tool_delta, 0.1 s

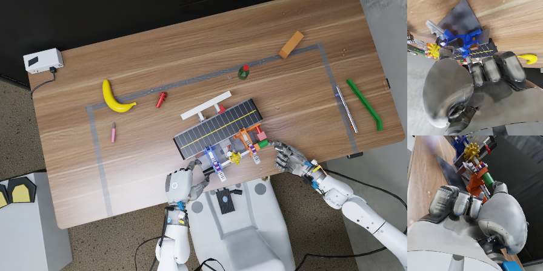R 261 1018 68, -90 -41 17, 34 -88 -33, 34, tips -64 -143 230, -61 -185 230, -28 -145 132, -7 -147 129, 13 -153 122. L 0 977 -22, 42 88 23, -50 1 87, 39, tips -70 143 218, -70 193 220, -33 152 123, -12 154 120, 8 159 113. Camera 1133, 0 99 11, 100 0 0

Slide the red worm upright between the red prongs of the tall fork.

R501500500500500500502t500500500i500500500 L494537490497501498503m500500500
